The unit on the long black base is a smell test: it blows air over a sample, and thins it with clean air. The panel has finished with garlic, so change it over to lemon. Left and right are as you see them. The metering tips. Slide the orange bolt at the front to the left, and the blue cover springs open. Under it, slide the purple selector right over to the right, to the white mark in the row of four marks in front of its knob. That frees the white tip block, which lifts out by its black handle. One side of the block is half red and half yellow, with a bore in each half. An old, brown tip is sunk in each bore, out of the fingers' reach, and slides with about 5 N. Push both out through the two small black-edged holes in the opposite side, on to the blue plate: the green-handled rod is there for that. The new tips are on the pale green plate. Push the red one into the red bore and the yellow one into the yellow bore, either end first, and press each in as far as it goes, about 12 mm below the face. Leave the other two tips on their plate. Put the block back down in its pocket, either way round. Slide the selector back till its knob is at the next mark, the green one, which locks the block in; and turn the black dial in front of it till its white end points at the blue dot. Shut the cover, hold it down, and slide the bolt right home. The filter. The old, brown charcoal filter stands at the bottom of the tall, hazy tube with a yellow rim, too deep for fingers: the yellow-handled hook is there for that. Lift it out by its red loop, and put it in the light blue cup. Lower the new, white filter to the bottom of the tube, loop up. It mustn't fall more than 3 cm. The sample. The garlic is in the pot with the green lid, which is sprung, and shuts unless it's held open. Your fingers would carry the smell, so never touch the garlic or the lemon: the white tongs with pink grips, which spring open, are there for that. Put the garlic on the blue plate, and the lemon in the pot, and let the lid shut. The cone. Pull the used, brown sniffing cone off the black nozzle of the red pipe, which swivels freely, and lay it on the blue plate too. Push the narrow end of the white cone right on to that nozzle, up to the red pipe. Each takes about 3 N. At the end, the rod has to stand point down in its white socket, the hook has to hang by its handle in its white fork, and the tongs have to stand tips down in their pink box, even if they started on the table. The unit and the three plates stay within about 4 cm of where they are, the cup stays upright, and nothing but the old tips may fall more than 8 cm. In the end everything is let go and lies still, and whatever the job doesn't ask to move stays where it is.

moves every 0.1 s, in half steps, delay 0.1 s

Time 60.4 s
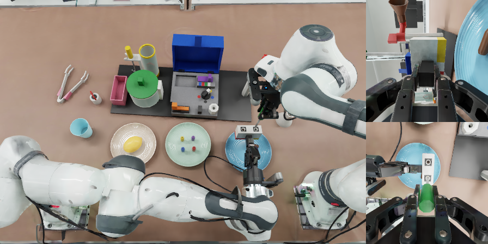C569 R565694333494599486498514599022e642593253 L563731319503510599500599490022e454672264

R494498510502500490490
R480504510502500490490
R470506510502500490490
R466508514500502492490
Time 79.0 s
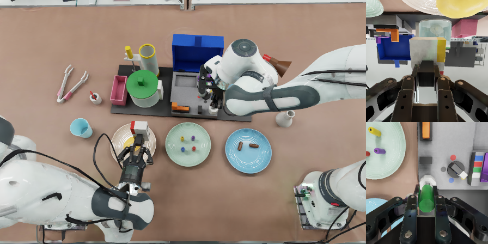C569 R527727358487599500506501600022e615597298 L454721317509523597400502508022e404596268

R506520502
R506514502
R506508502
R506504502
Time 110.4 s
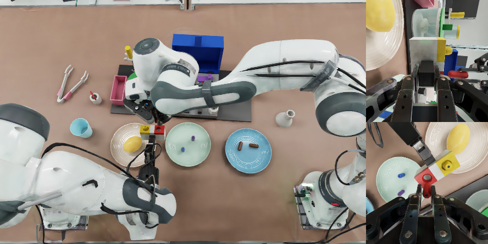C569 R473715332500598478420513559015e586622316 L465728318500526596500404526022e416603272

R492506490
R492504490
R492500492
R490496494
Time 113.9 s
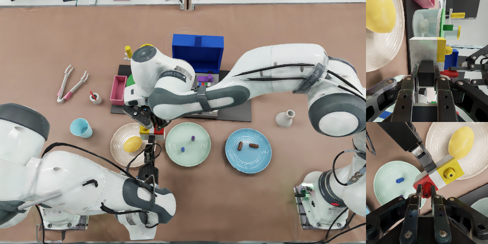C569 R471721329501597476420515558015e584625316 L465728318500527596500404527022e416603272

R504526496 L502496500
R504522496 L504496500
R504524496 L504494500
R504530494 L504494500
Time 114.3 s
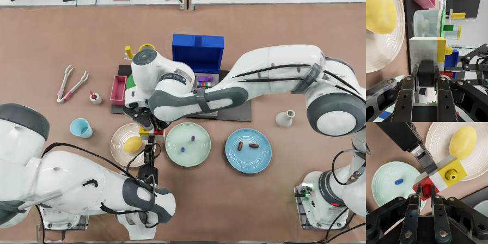C569 R471723328501597476420515558015e584626317 L464729318500527596500404527022e416603272

R504532494 L506494500
R504530494 L506492500
R504526496 L506492502
R506522496 L506488502
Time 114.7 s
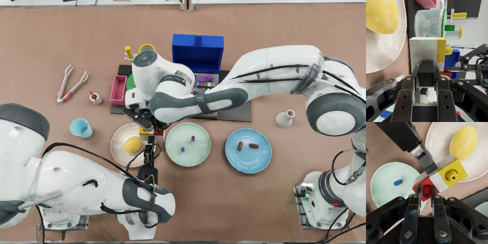C569 R471724328500597476420515558015e584626317 L464730318500528596501404528022e416603272

R506522496 L506488502
R506522496 L506488502
R506522496 L506488502
R506522496 L506488502
R506522496 L506488502
R506508500502500500514 L506488502
R506494504502500500513 L506488502
R508460512502500500513 L506488502
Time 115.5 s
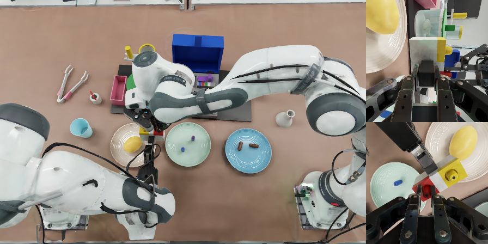C569 R471724328500597476420514558022e584626317 L464729318500528596500404528022e416603272

R510426522502502500507 L506490502
R538422530504512498524 L504498500
R564424539506524496524 L502508498
R588442543506536494524 L500514494
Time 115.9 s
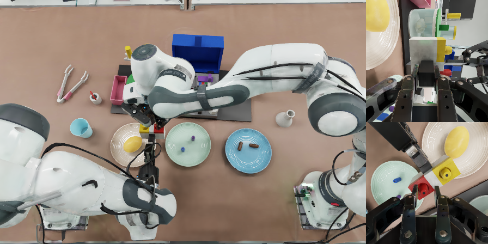C569 R470717333498598478422512561039e586623316 L465726319499524597499403524022e416603272

R610462537506544492514 L498516496
R622482531508548492500 L498516496
R624492527510548492500 L496516498
R628496527510550492500 L496516498
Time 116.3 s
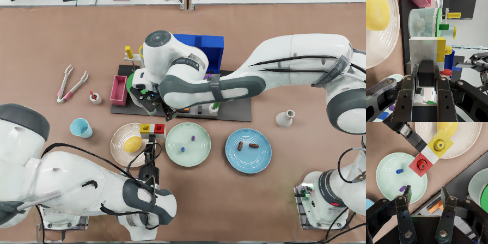C569 R482712341496598483439511579053e594614314 L465726319500524597499403524022e416603272

R628494527510550492500 L496516498
R628492529510550492500 L496516498
R628490529510550492500 L496516498
R626490529510552492500 L496514498
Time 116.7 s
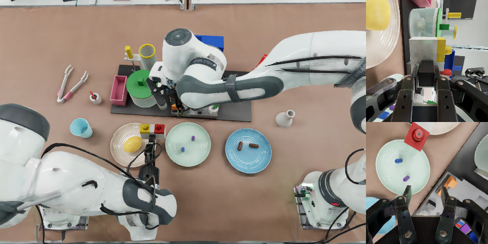C569 R495712347497599489460509591053e602607309 L466727318500525597499403525022e416603272

R624490529510552494500 L496510500
R624490529512552494500 L494508502
R624492529512552494500 L494506502
R622496527510548494500 L494506504
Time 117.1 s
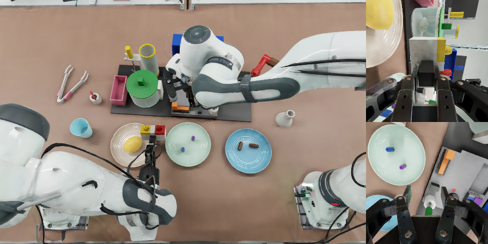C569 R507712353498600494480505598053e607602305 L466727318500526597499403526022e416603272

R618502525510546496500 L494506504
R608516519508540498500 L494506504
R600528513506534498500 L494506504
R588540505504524498500 L494506504
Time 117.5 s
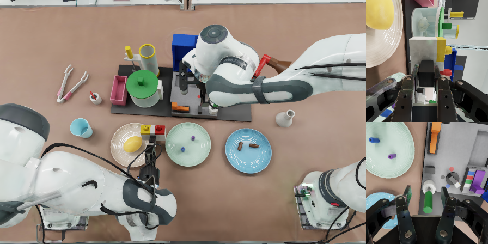C569 R518714358500600499499501600053e611599301 L466727318500526597499403526022e416603272

R578544501504518500500 L494504504
R562532499504512500500 L494504504
R554528496504508500500 L494502502
R550522496502506500500 L496502500
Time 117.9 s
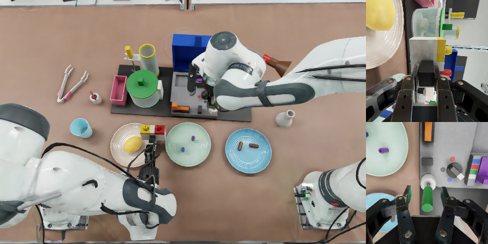C569 R524722358500600499504501600053e613598301 L465728318500526596499404526022e416603272

R548522498504506500500
R544518500504506498500
R542516500504506498500
R540514502
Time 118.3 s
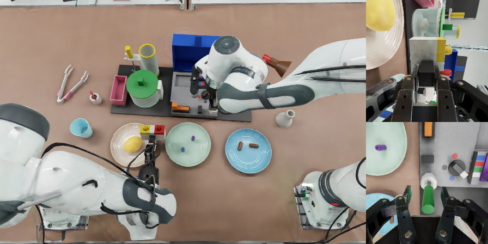C569 R526725358500600499505501600053e613598301 L465728318500526596499404526022e416603272

R540516504
R540518504
R538520504
R536518504
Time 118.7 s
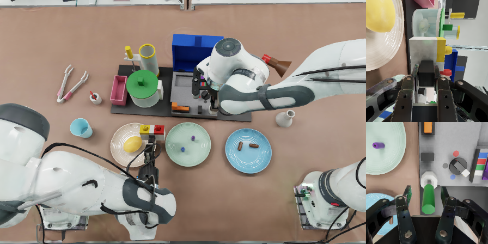C569 R528727358500600499505501600053e613598301 L465728318500526596500404526022e416603272

R534514504
R530510504
R528508504
R528506504
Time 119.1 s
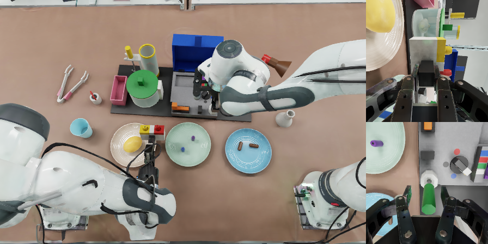C569 R528728358500600499505501600053e613598301 L465728318500526596500404526022e416603272

R528506506
R528506504
R528506504
R528506504
R528506504
R528506504
R524504504
R518500502
R512494500
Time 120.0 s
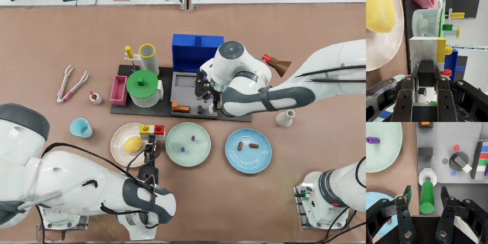C569 R531729358500600500507500600053e613598301 L465728318500526596500404526022e416603272

R506492498
R506490498
R506490498
R506490498
R506490498
R506490498
R506490498
R506490498
R504494498
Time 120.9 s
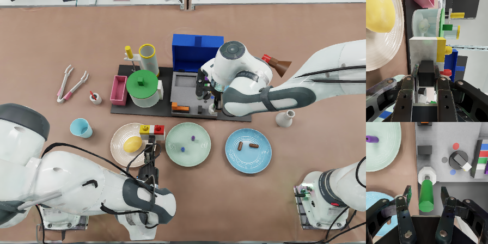C569 R531729358500600500507500600053e614598301 L465728318500526596500404526022e416603272

R504496498
hold
hold
hold
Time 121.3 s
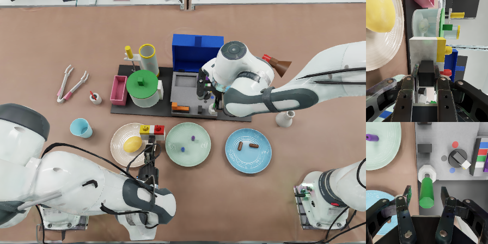C569 R532728358500600501507499600053e614598300 L465728318500526596500404526022e416603272

hold
hold
R498502500498500500460
R498502500498500500460
R498502500498500500460
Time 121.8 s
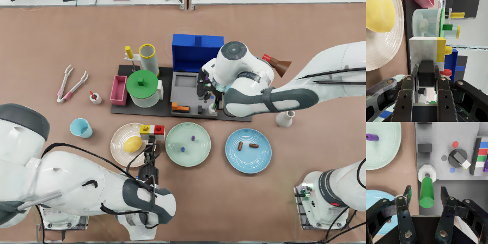C569 R532728358500600501507499600036e614598300 L465728318500526596500404526022e416603272

R498502500498500500464
R498502500498500500478
R498502500498500500478
R498502500498500500478
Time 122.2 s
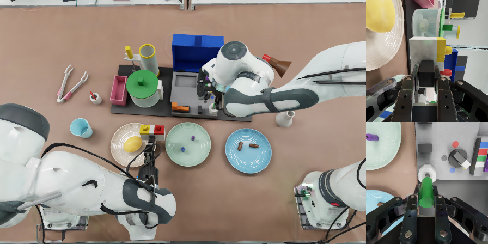C569 R532728358500600501507499600022e614597299 L465728318500526596500404526022e416603272

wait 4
R498464500
R498424500
R486384496
R476354490498496502490
R452370478498494502490
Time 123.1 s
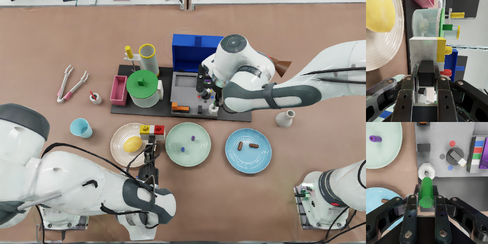C569 R531718359502600499509501600022e615596297 L465728318500526596500404526022e416603272

R432400469498492502490
R416432463496492502490
R410454459492494502490
R404464461490496502490
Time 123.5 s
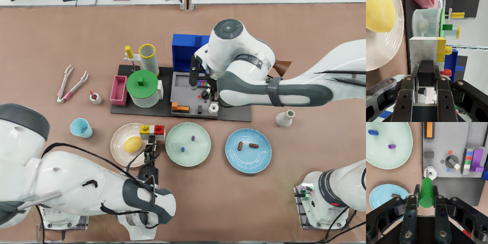C569 R523704355501600500505500600022e616595293 L465728318500526596500404526022e416603272

R398468465490496502490
R394470467490498500490
R392472469490498500490
R392470471490498500490
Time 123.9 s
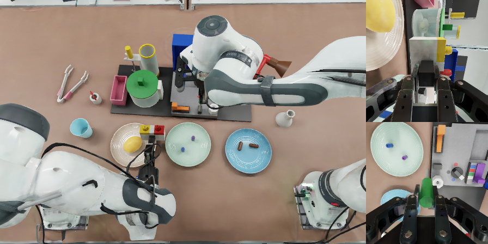C569 R511698349501600496503504600022e612597296 L465728318500526596500404526022e416603272

R394470475492496498490
R396470477494496498490
R394470477494496498490
R394470475494498498490
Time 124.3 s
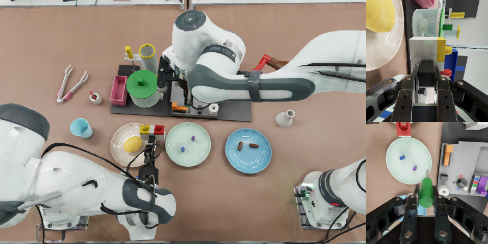C569 R499692344501600492501508600022e606601301 L465728318500526596500404526022e416603272

R394470475494498498490
R394470475496498498490
R396472477496496498490
R418482485
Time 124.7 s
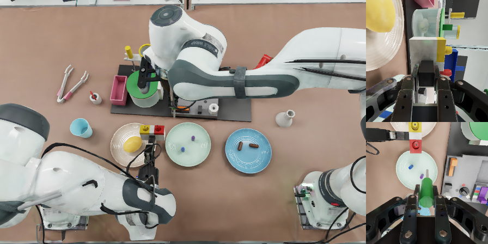C569 R486686339502599489500511599022e598607305 L465728318500526596500404526022e416603272

R424490485496498498490
R430496487
R434498485
R440500487
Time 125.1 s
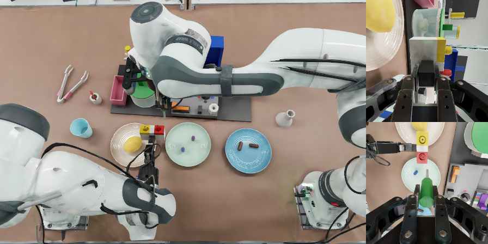C569 R478684336502599487498513599022e590614308 L465728318500526596500404526022e416603272

R452512488500500498490
R464520492
R472526494
R478526494
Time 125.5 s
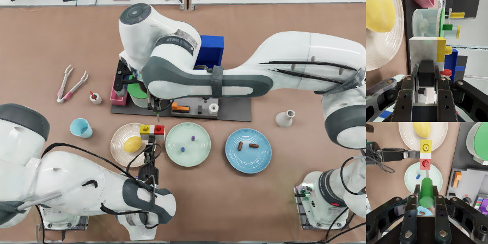C569 R474685335503599486498515599022e587617309 L465728318500526596500404526022e416603272

R480526494
R478524492
R478524492
R478520494
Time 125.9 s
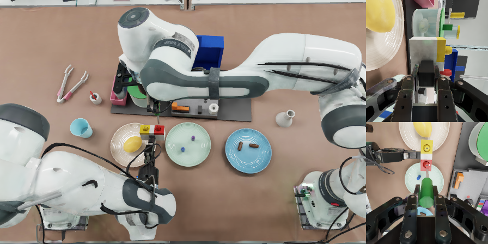C569 R474687334504599485498515599022e586618309 L465728318500526596500404526022e416603272

R478516496
R480514498
R480512500
R480512500
R480512500
R480512500
R480512500
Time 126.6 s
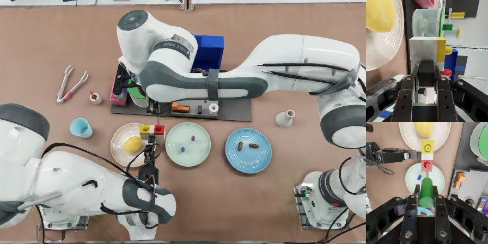C569 R474688334504599485498515599022e585618309 L465728318500526596500404526022e416603272

R482510498
R486508500
R492502502
R496498504
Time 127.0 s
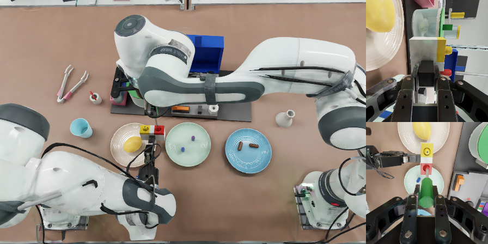C569 R472690333504599487498513599022e584619309 L465728318500526596500404526022e416603272

R498496506
R500496504
R500496504
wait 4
R504502502
R506506500
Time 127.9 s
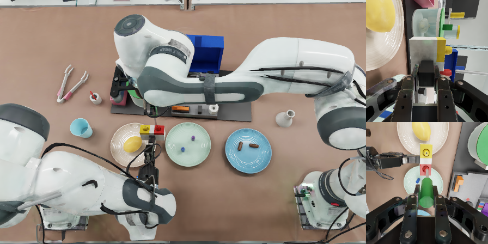C569 R471689334503599487499513599022e584619309 L465728318500526596500404526022e416603272

R508512498
R508516496
R508520494
R510522492
R512528490
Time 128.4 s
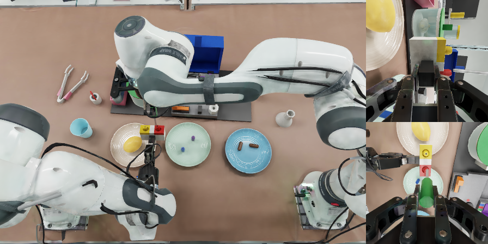C569 R471691333503599487498513599022e584620309 L465728318500527596500404527022e416603272

R512532490
R514538488
R516546486 L500496504
R518548484 L500498502
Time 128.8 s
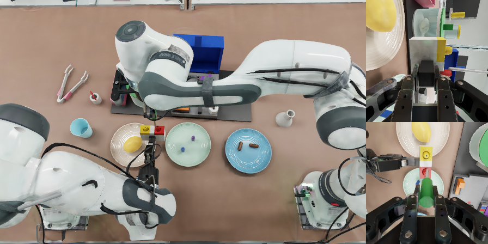C569 R470695332503599487498513599022e584620309 L465728318500527596500404527022e416603272

R520544486 L500498502
R520532490 L498496504
R518536488 L498492506
R520538488 L498490506
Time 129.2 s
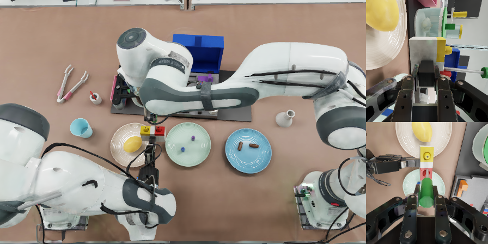C569 R470698332503599487498513599022e584620309 L465729317500528596500404528022e417603272

R520542486 L498488506
R520540486 L500486508506500500490
R520542486 L500482510508500498490
R522544486 L502480510508500498490
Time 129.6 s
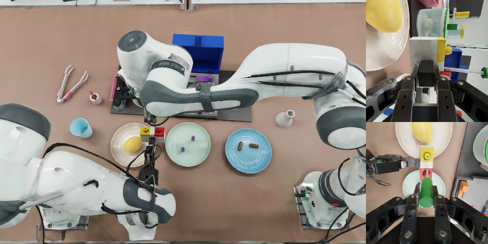C569 R470699331502599487498513599022e584620309 L465731317500529596501404529022e417603272

R522548484 L502478510508500498490
R524550484 L504476510508500498490
R524546484 L504474510508500496490
R526542484 L506470512508500496490
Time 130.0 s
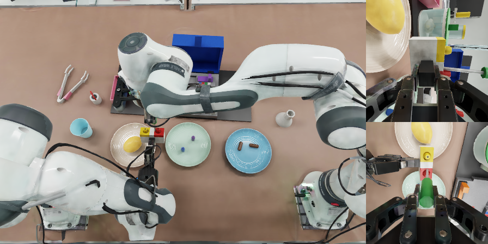C569 R470701331502599487498513599022e584619309 L464732317500530595502405530022e417603272

R526540484 L506470512510500496490
R526538486 L506468512510500496490
R526538486 L506468512510500496490
R526538486 L506468512510500496490
R526538486 L506468512510500496490
R526538486 L506468512510500496490
R524510492 L506468512510500496490
R524486500 L506470512508500496490
R522462506 L506474508506500496490
